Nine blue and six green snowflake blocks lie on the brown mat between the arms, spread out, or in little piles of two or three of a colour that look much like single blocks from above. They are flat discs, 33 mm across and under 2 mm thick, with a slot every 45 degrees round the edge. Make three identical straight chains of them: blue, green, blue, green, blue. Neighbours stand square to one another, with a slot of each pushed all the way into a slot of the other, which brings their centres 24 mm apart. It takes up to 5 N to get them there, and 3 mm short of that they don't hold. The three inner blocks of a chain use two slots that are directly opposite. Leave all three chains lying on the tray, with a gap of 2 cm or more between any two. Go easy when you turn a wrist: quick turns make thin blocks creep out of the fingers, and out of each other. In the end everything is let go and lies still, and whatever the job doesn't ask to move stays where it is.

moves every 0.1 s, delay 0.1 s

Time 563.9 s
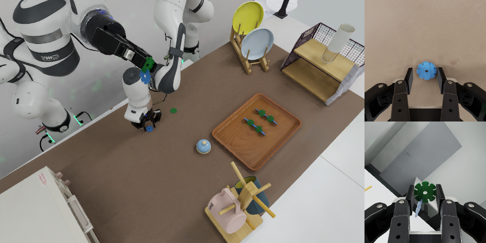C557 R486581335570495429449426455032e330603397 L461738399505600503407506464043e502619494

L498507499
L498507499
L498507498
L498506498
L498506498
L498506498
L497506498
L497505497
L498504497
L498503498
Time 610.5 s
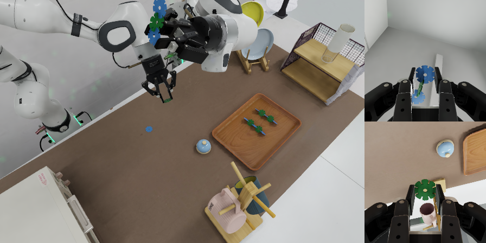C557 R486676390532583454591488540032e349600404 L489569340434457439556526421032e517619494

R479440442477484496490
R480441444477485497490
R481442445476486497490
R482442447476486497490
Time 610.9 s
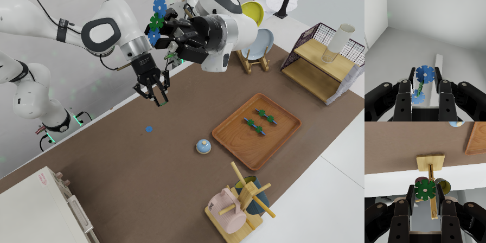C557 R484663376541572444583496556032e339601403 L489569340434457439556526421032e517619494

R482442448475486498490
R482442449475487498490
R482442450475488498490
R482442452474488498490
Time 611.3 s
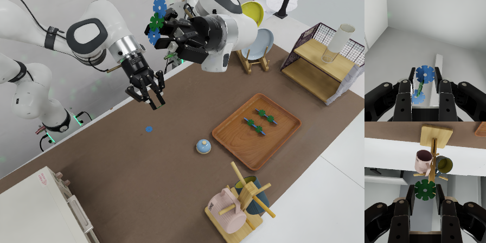C557 R483650363550558436574510567032e332602402 L489569340434457439556526421032e517619494

R482442453474489499490
R482442454474490499490
R482441455473491500490
R483440455473492500490
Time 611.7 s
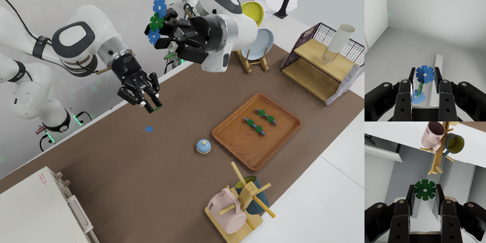C557 R482637351558543431565526571032e328603402 L489569340434457439556526421032e517619494

R485436456473493499490
R487432457472494499490
R489428461472495499490
R490425464471496499490
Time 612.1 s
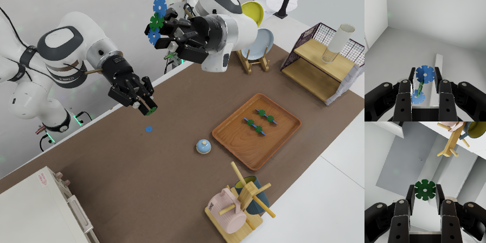C557 R481625341564527428558544569032e326604403 L489569340434457439556526421032e517619494

R493423470471496500490
R496421474471497500490
R501420482472498500490
R505420488474499499490
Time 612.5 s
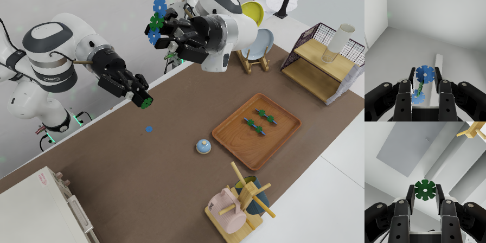C557 R481608336569509428553561559032e326604404 L489569340434457439556526421032e517619494

R509425495481501499490
R512428500487501499490
R510439501492502498490
R507449498495502498490
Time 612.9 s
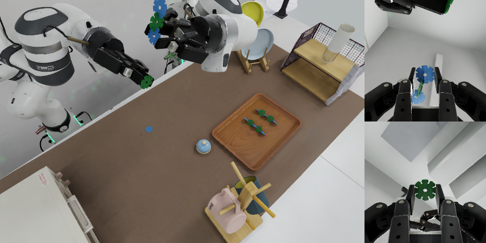C557 R483592338571498429552570550032e328603404 L489569340434457439556526421032e517619494

R502463493497503498490
R498472490497503498490
R496478489498503498490
R494480488498503498490
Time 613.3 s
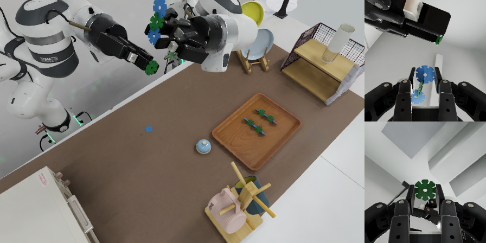C557 R486586339571497430551571549032e331603404 L489569340434457439556526421032e517619494

R493480489498503498490
R493480489498503498490
R494482490498503498490
R496489492499502499490
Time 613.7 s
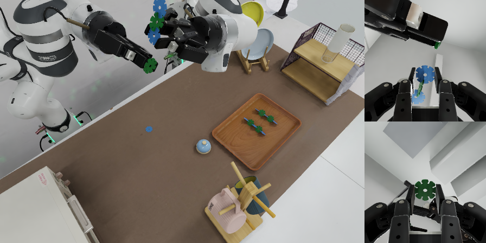C557 R486583338570496429552571547032e331602404 L489569340434457439556526421032e517619494

R498495495
R499500497
R500501499
hold
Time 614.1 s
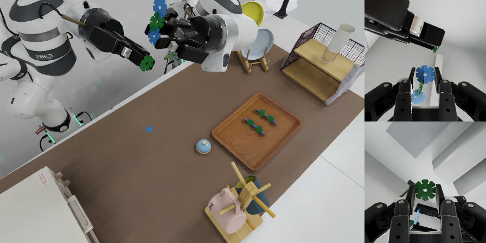C557 R485580337569495428553571546032e331602404 L489569340434457439556526421032e517619494

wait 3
L499502499
L498504498
L498505497499500499490
L497507496
L496507495
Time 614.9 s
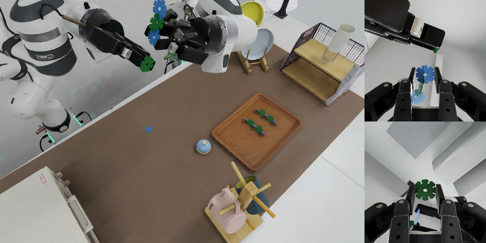C557 R485581337569495428553571546032e331602404 L488569340433457439556525421032e517619494

L496507494
L496506495
L495505495499500500490
L495504496
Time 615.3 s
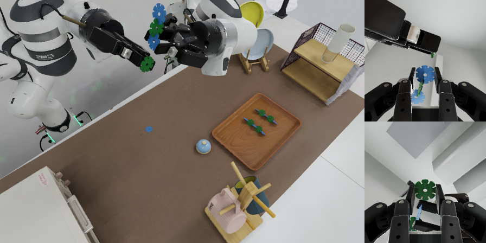C557 R485581337569495428553571546032e331602404 L488571339433457439556524421032e518619494

L495504496
L495503496
L496502497
L496501497
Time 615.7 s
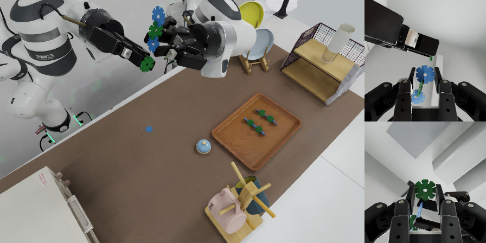C557 R485581337569495428553571546032e331602404 L488572339433457439557524421032e518619493

L496501497
L496501497
L497501497
L498500498
L499499498
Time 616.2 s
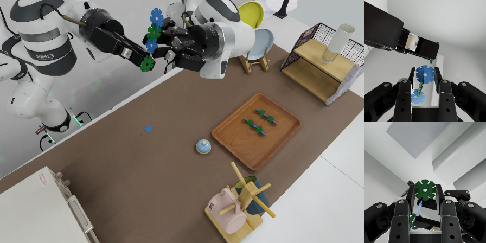C557 R485581337569495428553571546032e331602404 L487573338433457439556524421032e518620493

L500498499
L501497499
L501498499
L501498499
hold
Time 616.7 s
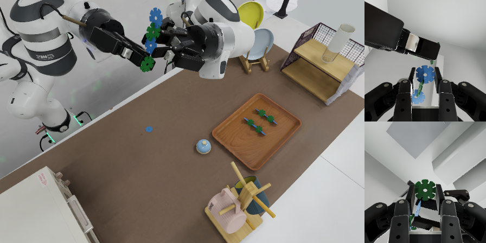C557 R485581337569495428553571546032e331602404 L487573338433457440556524421032e517620493

hold
hold
hold
L499502498
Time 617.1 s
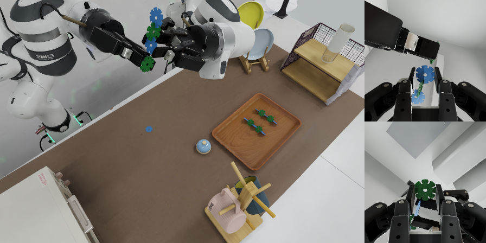C557 R485581337569495428553571546032e331602404 L487572338433457440556523421032e517620493

L499503498
L499503498
L500502499
hold
hold
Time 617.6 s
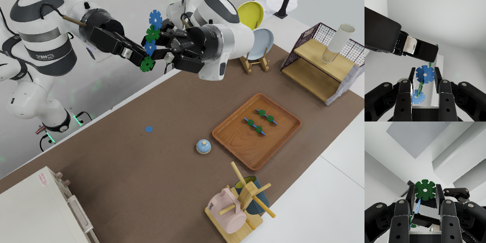C557 R485580337569495428553571546032e331602404 L487573337433457439556524421032e517620492

hold
L500501500
L500502499
L499502500
L499502500
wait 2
L499502500
L498504499
L498504499
L499505499
L499504500
L500503500
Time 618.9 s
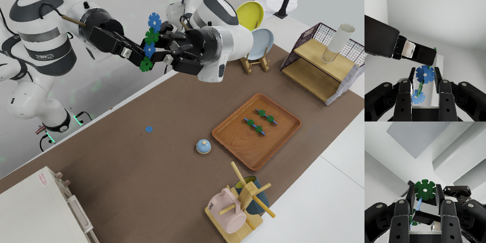C557 R485580337569495428554571546032e331602404 L486574337433457439556524421032e517621492

L499502501
hold
hold
hold
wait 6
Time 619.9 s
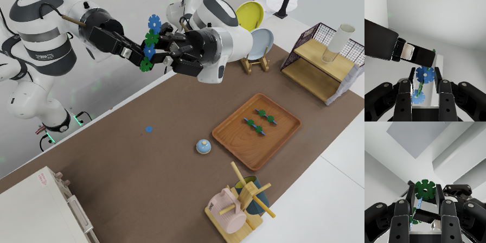C557 R485580337569495428554571546032e331602404 L486575337433457439556524421032e517621492

L499504500
L498507498
L498507498
R500500501501500498490 L498508497
R500499501502500497490 L498509496
R500499501500500499490 L498508496
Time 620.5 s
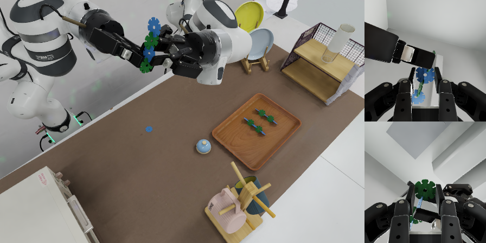C557 R485581336569495428553571546032e331602404 L486576336434457439557524421032e517621492

R500498501497500502490 L498507497
R500498501498500501490 L499506497
R500497502499500499490 L499506497
R500497502 L499503498
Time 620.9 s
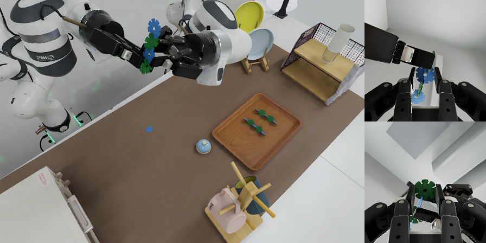C557 R485581336569495428553571546032e331602404 L486576336434457439557524421032e517621492

R500497502 L499500499
R500497502 L500497501
R500497502 L500497501
R500497502 L500497501
R500497502 L500497501
R500497502 L500497501
R500497501 L500498501
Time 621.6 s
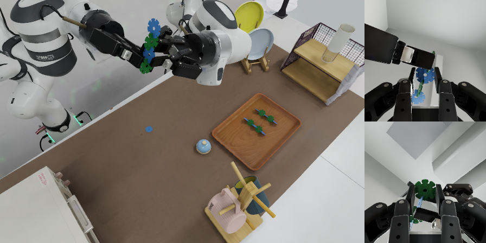C557 R485581336569495427554571546032e331602404 L486576336434456439557524421032e517621492

R501498501
hold
hold
R501500500500500500514
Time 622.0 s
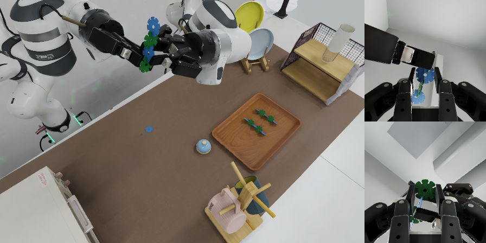C557 R484581337569494427554570546032e331602404 L485576336434456439557524421032e517621492

R501500500500500500510
R501500500500500500510
hold
R499501493
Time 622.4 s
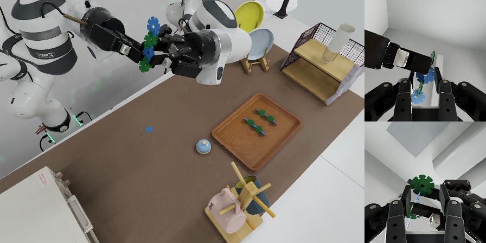C557 R485580339569494428554571546042e331602404 L485576336434456439557524421032e517621492

R498502491
R500501491
R502501492
R503501495
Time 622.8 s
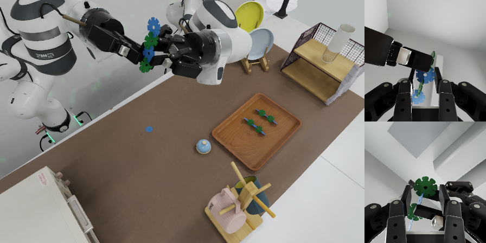C557 R485580337569494428554571546042e331602405 L486576336433457439556524421032e517621492

R504501496
R505501497
R505501498
R505501498
R505501498
R505501498
R505501498
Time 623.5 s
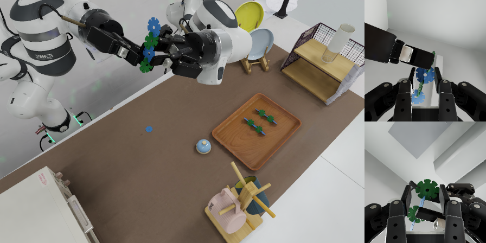C557 R484580336568494427555570545042e331602405 L486576336433457439557524421032e517621492

R505500499
R505500500
R505499500
R504499500
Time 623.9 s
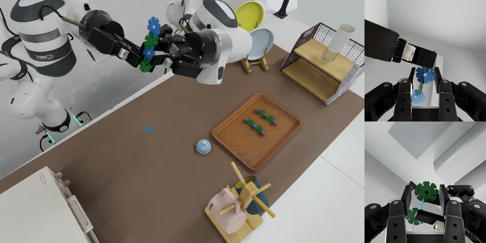C557 R485581336568494427554571545042e331602404 L486576337433457439557524421032e517621492

R502499500
hold
hold
hold
